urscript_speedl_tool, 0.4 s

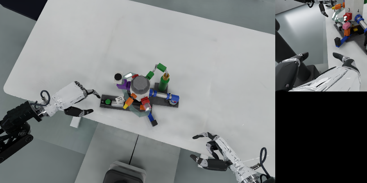R 169 629 -5, -93 33 16, 26 28 92, 52, tips -1 93 197, -1 173 206, -11 117 143, -31 122 144, -48 129 144. L -170 672 146, 74 65 -14, 50 -40 77, 50, tips 26 93 198, 28 170 208, 31 119 145, 50 121 142, 66 128 140. Camera 760, -2 96 27, 100 2 0

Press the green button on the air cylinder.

halt
